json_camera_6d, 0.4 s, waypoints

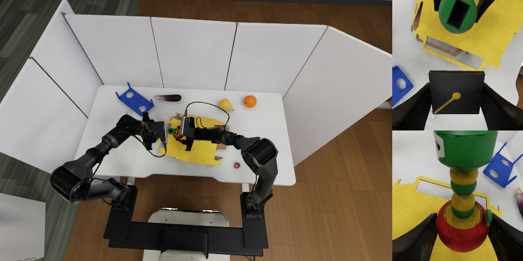R -85 15 1017, -77 -1 63, 11 -99 12, 58. L -194 13 939, 18 15 97, 13 98 -17, 54. Camera 1067, 1 -46 -89
{"right": {"position": [-0.085, 0.015, 1.017], "rotation": [-0.622, -0.166, -0.765, 0.114, -0.986, 0.121], "gripper": 0.058}, "left": {"position": [-0.194, 0.013, 0.939], "rotation": [0.976, -0.155, -0.152, 0.129, 0.977, -0.170], "gripper": 0.054}}

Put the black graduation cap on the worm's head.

{"right": {"position": [-0.085, 0.015, 1.017], "rotation": [-0.622, -0.165, -0.765, 0.114, -0.986, 0.120], "gripper": 0.047}, "left": {"position": [-0.149, -0.008, 0.898], "rotation": [0.911, 0.262, -0.319, -0.295, 0.954, -0.059], "gripper": 0.048}}
